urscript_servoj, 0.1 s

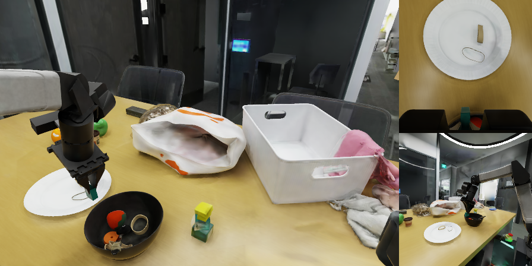R joints 8 110 96 -64 -20 -62, 387 80 121, 15 37 -92, 95 -31 3, 10. Camera 90 -300 483, 83 32 -46, 37 -93 1
servoj([0.1470, 1.9196, 1.6813, -1.1167, -0.3546, -1.0762])
rq_move(222)

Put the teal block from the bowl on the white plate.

servoj([0.3513, 1.9432, 1.6969, -0.9386, -0.2046, -0.4587])
rq_move(255)
